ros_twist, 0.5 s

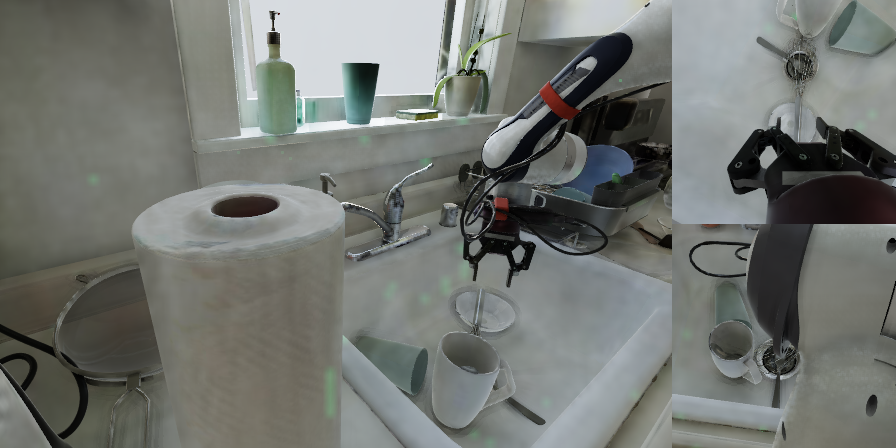R 525 -60 -52, -14 20 -97, 84 54 -1, 66. Camera 211 608 362, 73 -55 -40, -60 -80 1

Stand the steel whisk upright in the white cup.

twist: {linear: {x: 0.001, y: 0.000, z: -0.006}, angular: {x: 0.00, y: 0.00, z: -0.01}}
gripper: {position: 0.066}
